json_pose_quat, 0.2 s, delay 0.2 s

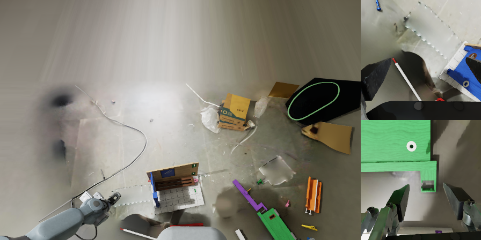R 94 -510 76, 6 -5 -100, -85 -52 -2, 51. L 299 378 252, 27 -1 -96, 73 -65 21, 100. Camera 41 14 1564, 50 2 -87, 1 -100 -2
{"right": {"position": [0.094, -0.510, 0.076], "rotation": [0.008, 0.870, -0.491, 0.037], "gripper": 0.051}, "left": {"position": [0.299, 0.378, 0.252], "rotation": [0.062, 0.899, 0.416, 0.123], "gripper": 0.100}}

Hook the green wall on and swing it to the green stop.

{"right": {"position": [0.091, -0.512, 0.056], "rotation": [0.014, 0.866, -0.499, 0.025], "gripper": 0.052}, "left": {"gripper": 0.101}}
